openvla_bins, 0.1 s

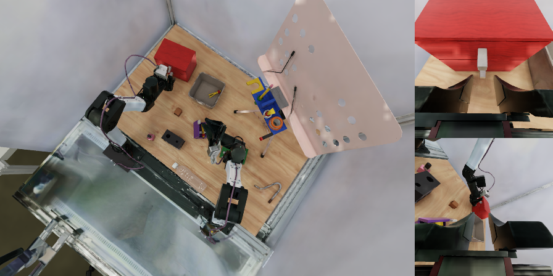R -9 -62 879, -90 -43 -4, 29 -53 -80, 34. L -211 -339 1094, 40 -79 46, 90 42 -7, 50. Camera 1087, 1 -15 -99

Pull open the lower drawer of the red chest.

128 128 128 128 128 128 95 129 126 129 128 128 128 141
